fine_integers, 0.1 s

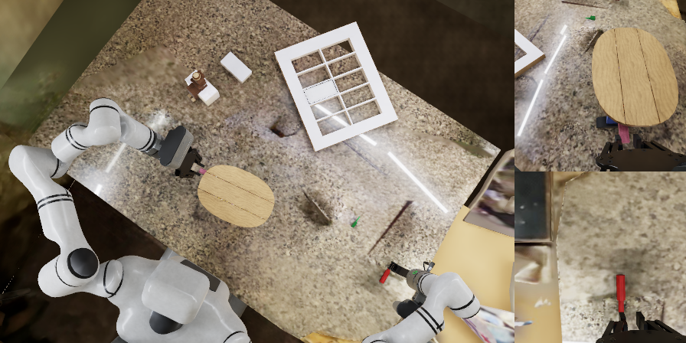R 343 -510 59, 1 2 -100, 9 100 2, 19. L 320 148 150, 3 -49 -87, -100 -7 0, 23. Camera 292 -54 1163, 10 5 -99, 48 -88 1
34281,-50978,5922,1338,31264,354,1906,32031,14824,15032,19989,-18718,5303,2270

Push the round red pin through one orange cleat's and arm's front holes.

34470,-51542,5738,1211,31353,-19,1997,31995,14718,14954,19998,-18725,5294,2271
